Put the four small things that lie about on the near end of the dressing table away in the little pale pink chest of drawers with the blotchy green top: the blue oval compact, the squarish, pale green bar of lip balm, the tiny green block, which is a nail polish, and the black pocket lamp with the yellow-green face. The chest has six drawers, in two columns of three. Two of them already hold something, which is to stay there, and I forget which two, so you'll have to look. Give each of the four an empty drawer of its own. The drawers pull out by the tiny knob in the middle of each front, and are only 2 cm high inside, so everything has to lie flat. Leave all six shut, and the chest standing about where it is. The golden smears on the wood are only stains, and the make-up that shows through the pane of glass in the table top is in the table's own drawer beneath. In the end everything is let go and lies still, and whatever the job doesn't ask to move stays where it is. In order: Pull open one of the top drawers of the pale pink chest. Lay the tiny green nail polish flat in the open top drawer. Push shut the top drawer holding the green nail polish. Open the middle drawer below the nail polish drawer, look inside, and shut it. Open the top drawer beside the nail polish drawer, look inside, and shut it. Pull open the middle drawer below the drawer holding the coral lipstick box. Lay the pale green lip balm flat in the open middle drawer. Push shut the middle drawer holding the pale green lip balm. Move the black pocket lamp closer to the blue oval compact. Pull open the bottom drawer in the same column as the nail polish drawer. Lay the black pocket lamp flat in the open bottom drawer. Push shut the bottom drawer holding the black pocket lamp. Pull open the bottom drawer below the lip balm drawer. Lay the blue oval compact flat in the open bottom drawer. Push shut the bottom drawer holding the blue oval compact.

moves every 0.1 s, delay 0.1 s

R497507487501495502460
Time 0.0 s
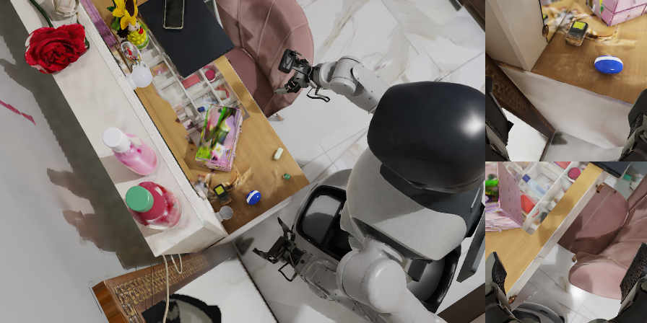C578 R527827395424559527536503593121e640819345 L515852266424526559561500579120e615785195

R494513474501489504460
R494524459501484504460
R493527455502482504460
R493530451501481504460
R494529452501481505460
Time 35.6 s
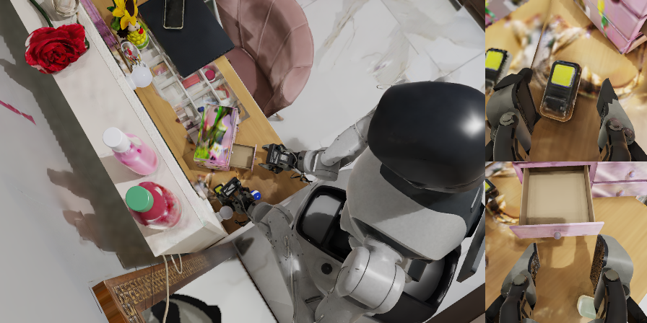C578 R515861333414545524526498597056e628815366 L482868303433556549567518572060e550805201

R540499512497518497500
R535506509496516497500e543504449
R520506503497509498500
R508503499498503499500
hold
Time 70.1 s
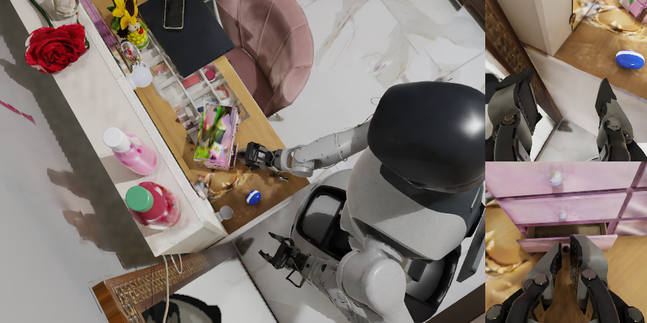C578 R493872334407535515518506598008e620819349 L516851257417532545548501588057e602777178

R534500493
R532500493
R529500493
R517500495
R506500497
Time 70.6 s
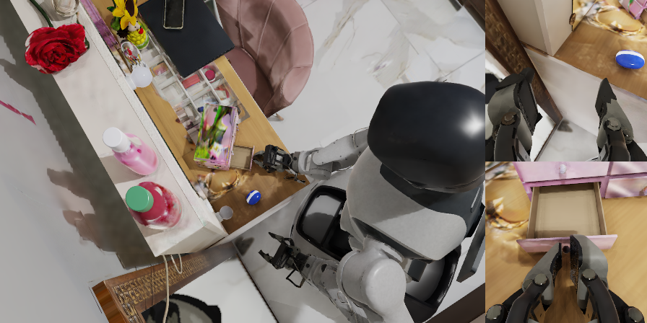C578 R507872332407535515518506598008e632819351 L516851257417532545548501588057e602777178

R501500498
R501500498
R501500498
R501500498
R501500498
R501500498
R501500498
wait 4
R500500499500500500540
R500499500500500500540
R503493493502495496540
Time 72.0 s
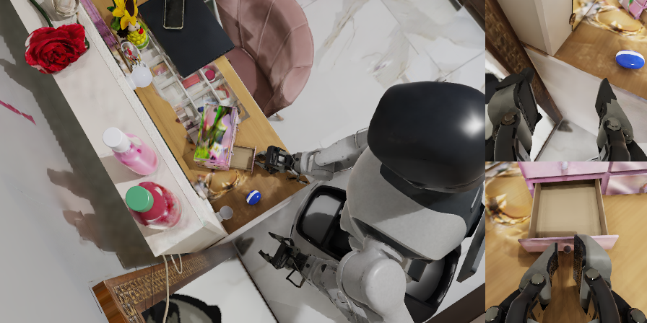C578 R508871331407535514517505598025e633819352 L516851257417532545548501588057e602777178

R506487486504489492529
R501486477506480488517
R496490471507474485508
R493490471509473484500
R492490471509473484500
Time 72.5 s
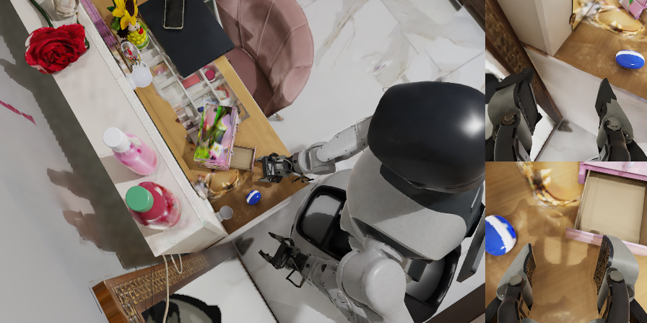C578 R510869318417554490486498599064e628816362 L516851257417532545548501588057e602777178

R491491470509473485500
R489492469508473485500
R490495468508473484500
R489495469508473484500
R488502475506480489500
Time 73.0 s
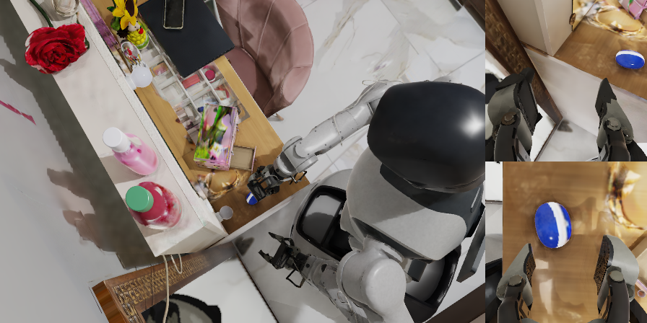C578 R509867302451579464438497579064e606811366 L516851257417532545548501588057e602777178

R487509481504488493500e467492478
R495510491502494496500e485497485
R496502496
R496499502
R497499502
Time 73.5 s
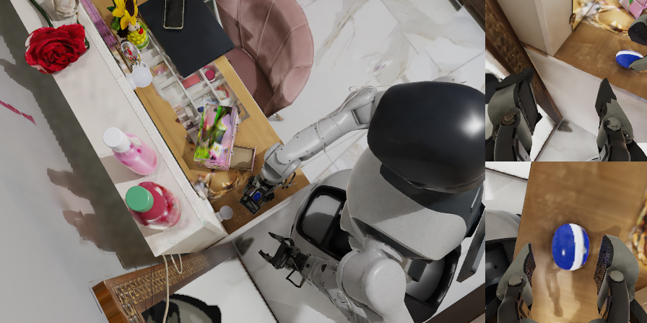C578 R506870295464585461426500567064e594808360 L516851257417532545548501588057e602777178

R497499502
R497499502
R498499501
hold
hold
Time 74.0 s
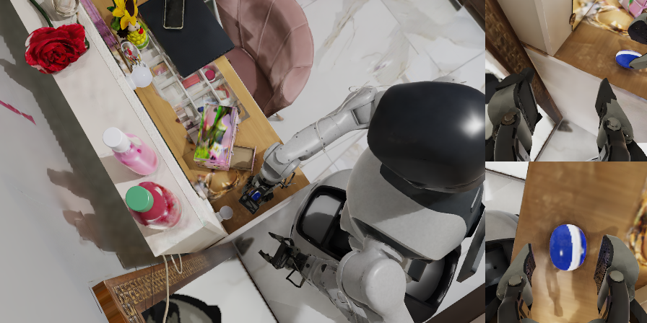C578 R505870296464585461426499567064e594808360 L516851257417532545548501588057e602777178

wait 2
R500503501
R500506501500501500500
R500506500
R501507499500501499500
R501508498
R502508499
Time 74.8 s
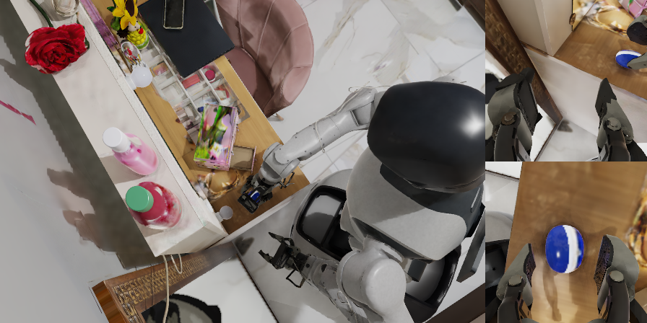C578 R505872296464585462427499568064e594808359 L516851257417532545548501588057e602777178

R502508498500501500500
R502508499
R502508498
R502505499
R502502498
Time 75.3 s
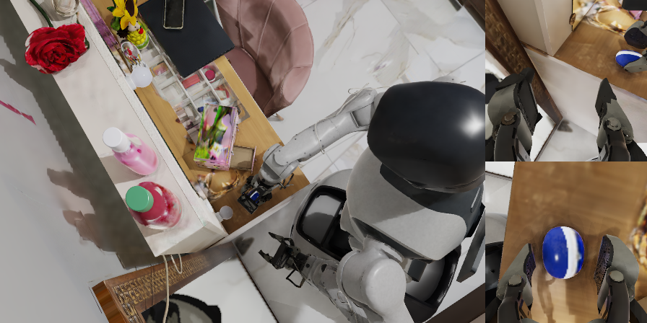C578 R504875296463585462428499569064e594809358 L516851257417532545548501588057e602777178

R502502498
R502502498
R502502499
R503501499
R502501499
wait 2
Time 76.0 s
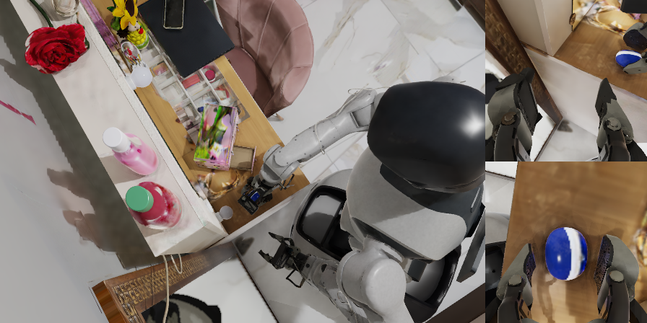C578 R505875296463585462428499569064e594809358 L516851257417532545548501588057e602777178

hold
R500501501500501499460
R500500501500501500460
R500500500500501500460
R500499499500500500460
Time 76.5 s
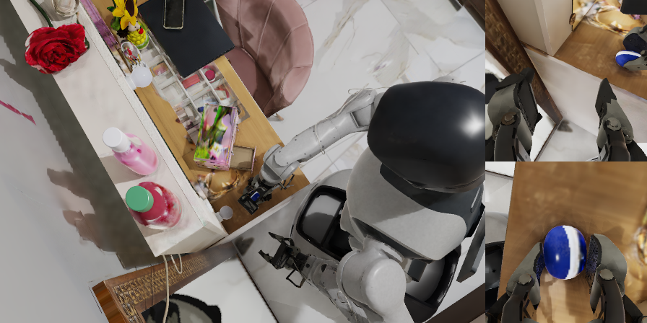C578 R505875296463585462428500570044e594809358 L516851257417532545548501588057e602777178

R499499500500500500460
R499499500500500500460
R499486500
R499474501500501500490
R492470517500513501490
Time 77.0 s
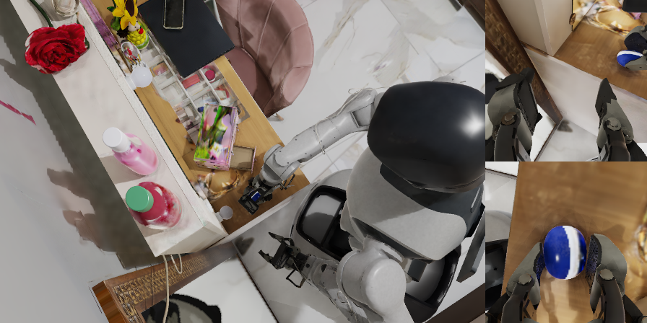C578 R506873296464586463428500570044e594809358 L516851257417532545548501588057e602777178

R489476534500524500490
R490485541500528499490
R490490541500529499490
R491495540500529499490
R491498540500529499490
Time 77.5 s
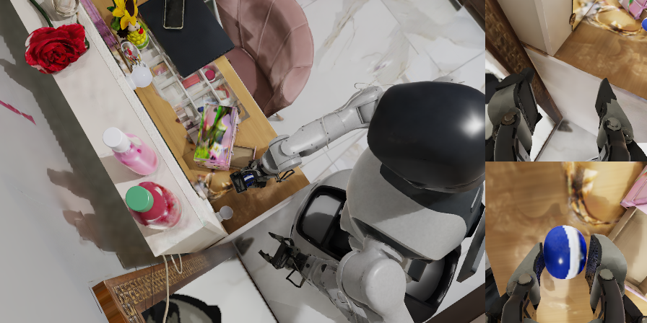C578 R501863312452586482464500593044e598810360 L516851257417532545548501588057e602777178

R491500540500529499490
R490500538500528499490
R492501531500523499490
R494501524500518499490
R497501512500510499490
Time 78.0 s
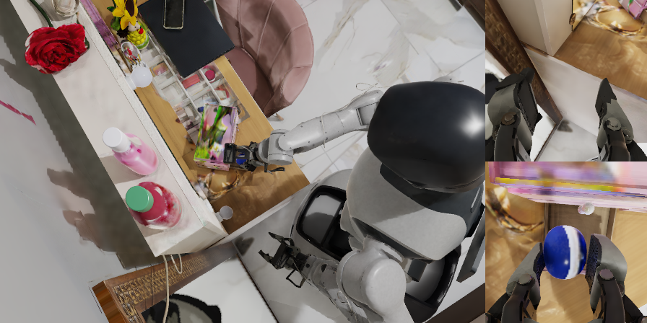C578 R497863331451587506511499599044e598811358 L516851257417532545548501588057e602777178

R498500503500503500490
hold
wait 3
R499502501
R499505501
R500507500
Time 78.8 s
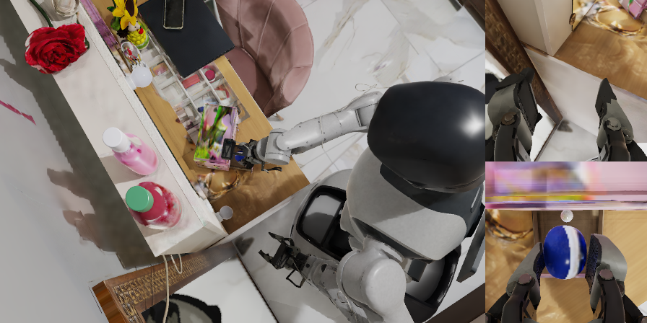C578 R496864333451587509516499599044e598811357 L516851257417532545548501588057e602777178

R501508499
R501508499499500501490
R501506499
R502506499
R501507501
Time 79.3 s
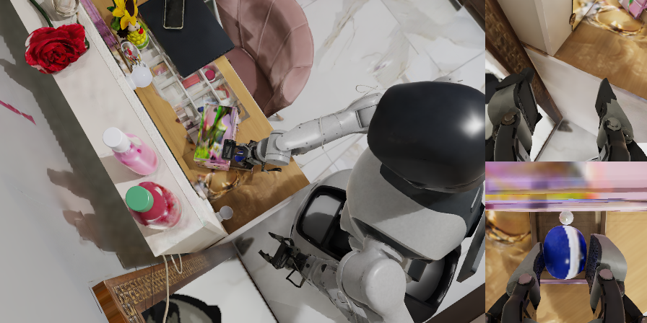C578 R495867333450586509516499599044e598812356 L516851257417532545548501588057e602777178

R501508500
R501508499
R501506498
R501506499
R501507499
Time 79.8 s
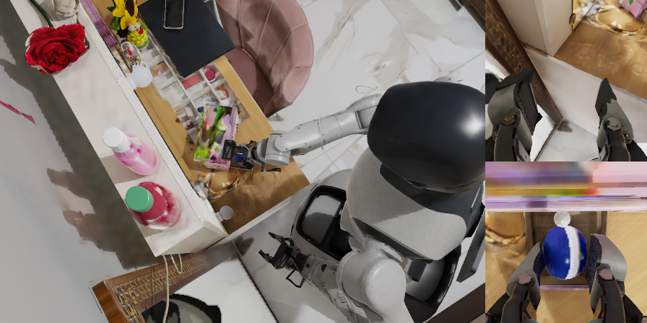C578 R495870333450586509516499599044e599812355 L516851257417532545548501588057e602777178

R501508499
R501506498
R501503499
hold
hold
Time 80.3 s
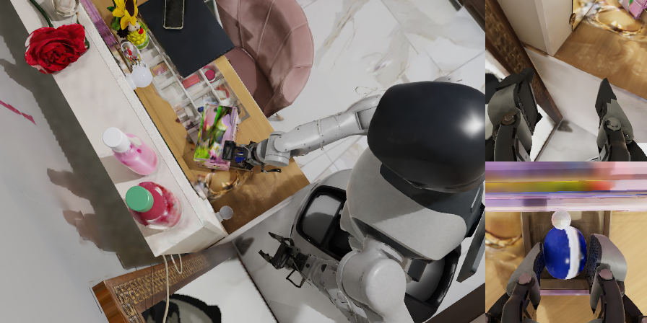C578 R496872333450586509516499599044e599812355 L516851257417532545548501588057e602777178

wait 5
R500500500500500500514
R500500500500500500507
R500500500500500500505
hold
R500487500
R501475500501500501500
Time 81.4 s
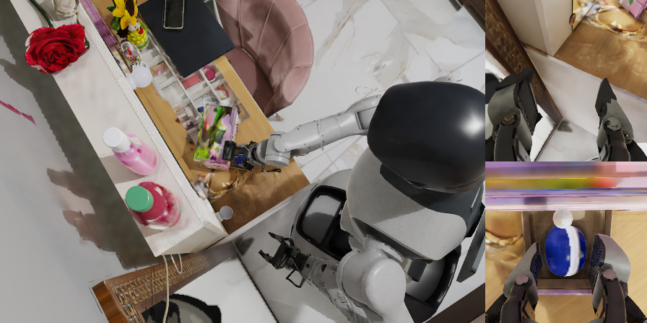C578 R496872333451587508516500599050e601813355 L516851257417532545548501588057e602777178

R508475500503500514500
R519486497504500525500
R535504494504499527500
R537508493505499528500
R536511494505500527500
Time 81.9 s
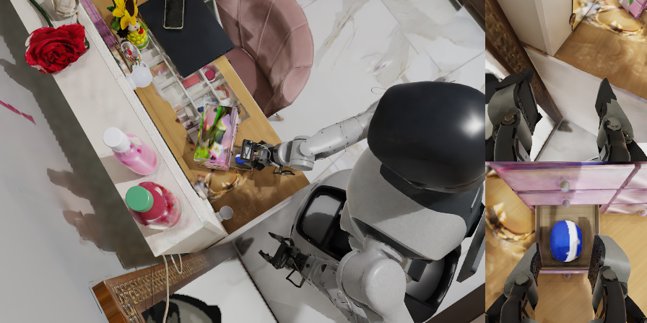C578 R501862332423562513516500599050e618817357 L516851257417532545548501588057e602777178

R536513494504500525500
R524523496502500514500
R512532500501500505500
R501517501
R500507499
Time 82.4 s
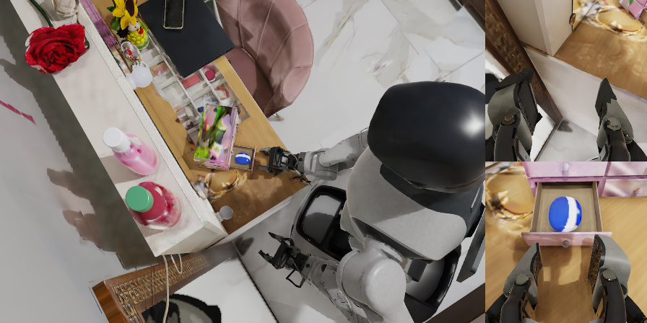C578 R511870331407535515516500599050e636818352 L516851257417532545548501588057e602777178

R499500498e501501494
hold
hold
hold
hold
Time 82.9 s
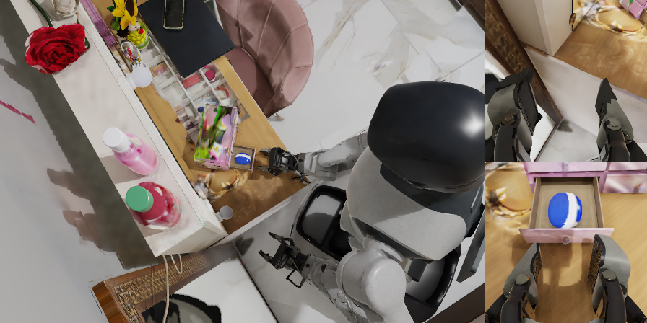C578 R511871331407534515516500599050e636819350 L516851257417532545548501588057e602777178

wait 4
R492500502500500499471
R484500503500500499471
R470497505500500501481
R462498507
R456497508
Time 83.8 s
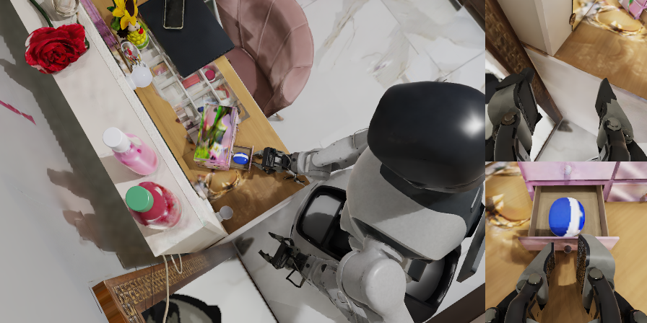C578 R504872332408536515516500599022e630819349 L516851257417532545548501588057e602777178

R456496508
R465496506
R473497505
R486498503
R494498501
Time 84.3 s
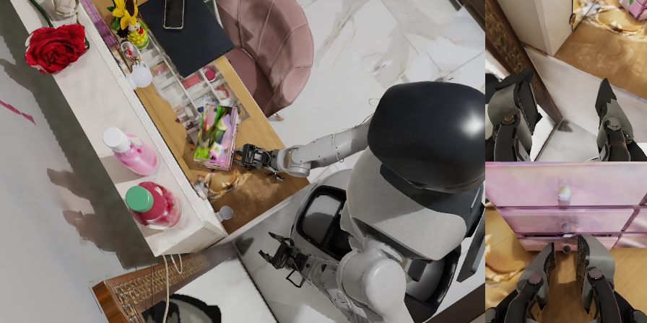C578 R488871334408535515516500599021e616819347 L516851257417532545548501588057e602777178

hold
hold
R499498501
R499498501
R499498501
R499498501
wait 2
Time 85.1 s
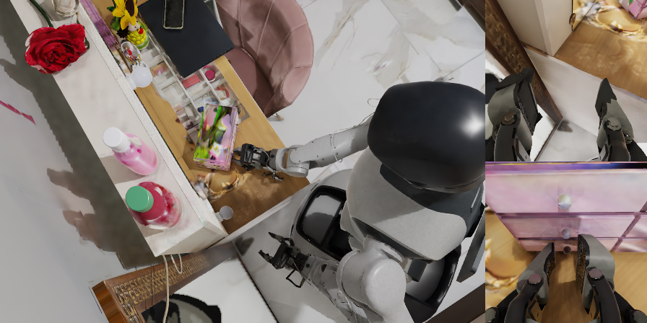C578 R487871334408535515516500599021e615818347 L516851257417532545548501588057e602777178

hold
hold
R513496500500500500540
R525492498500500500540
R538483503501500499540
R543473509500500499540
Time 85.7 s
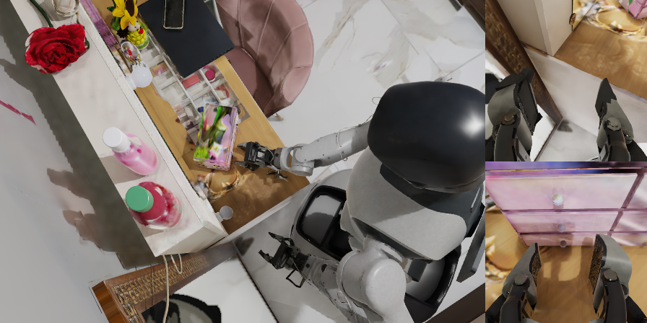C578 R492867335407534516517500599058e621819350 L516851257417532545548501588057e602777178

R543465514500500500540
R543465516500500499540
R535471514501500499527
R528477511501500500514
R516490505
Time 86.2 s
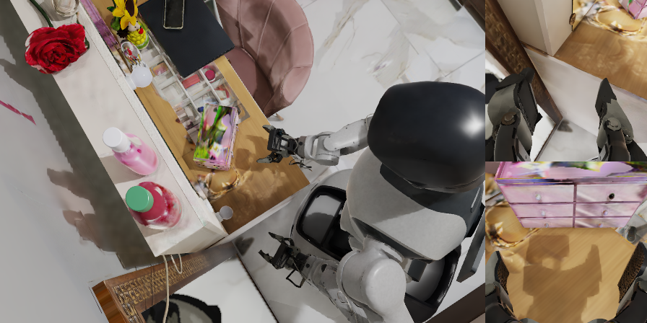C578 R510850341408535516517500599118e639816361 L516851257417532545548501588057e602777178

R507499502
R502503500
R502503499
R502503499
R501502499
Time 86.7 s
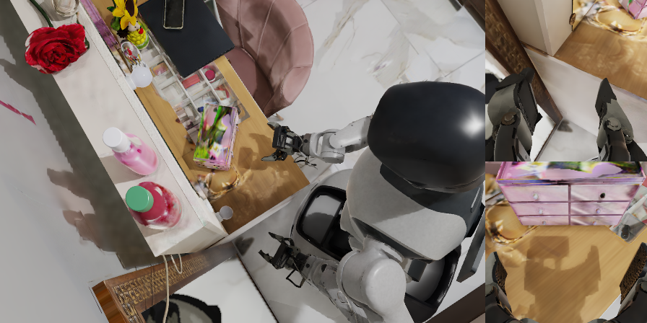C578 R513849342408535516517500599120e642815363 L516851257417532545548501588057e602777178

hold
hold
hold
hold
hold
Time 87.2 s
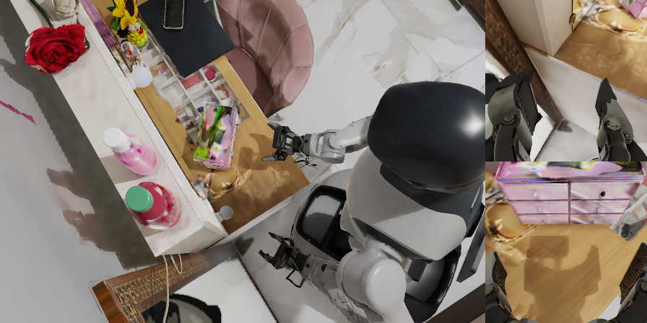C578 R513849342408535516517500599120e642815363 L516851257417532545548501588057e602777178

hold
hold
hold
hold
hold
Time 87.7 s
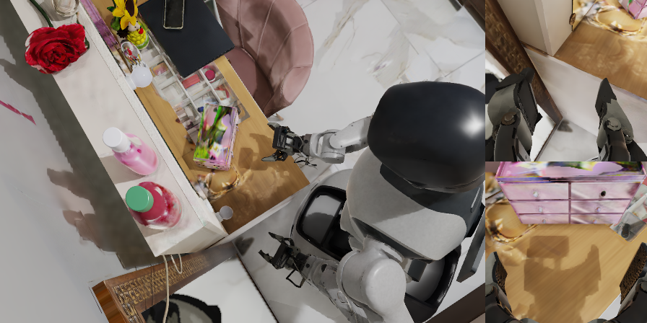C578 R513849342408535516517500599120e642815363 L516851257417532545548501588057e602777178

hold
hold
hold
hold
hold
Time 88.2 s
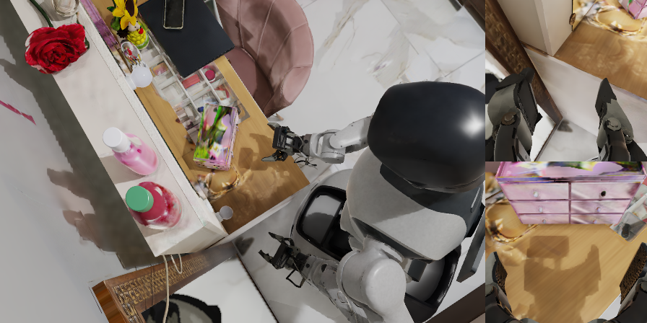C578 R513849342408535516517500599120e642815363 L516851257417532545548501588057e602777178

done
